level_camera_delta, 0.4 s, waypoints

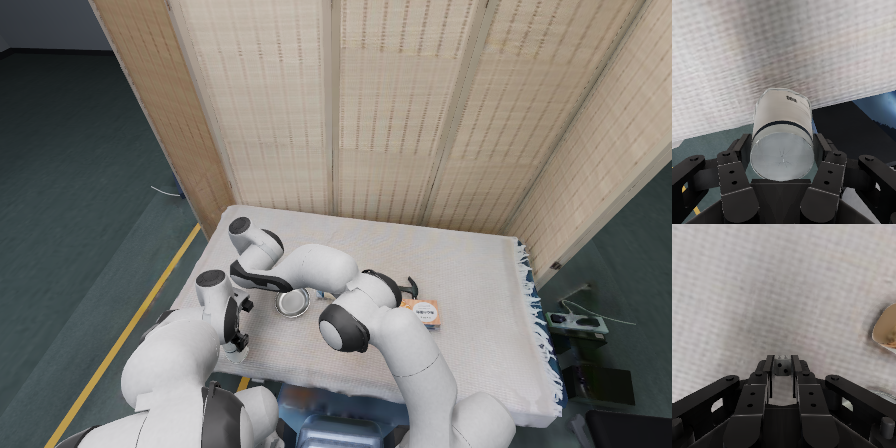R -303 1016 619, -1 99 12, 99 -1 14, 15. L -345 973 325, -8 98 -16, 91 1 -41, 55. Camera 1091, -1 76 64, 100 1 0

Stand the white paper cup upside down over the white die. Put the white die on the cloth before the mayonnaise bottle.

R607483395499518500485 L500500501500500500500
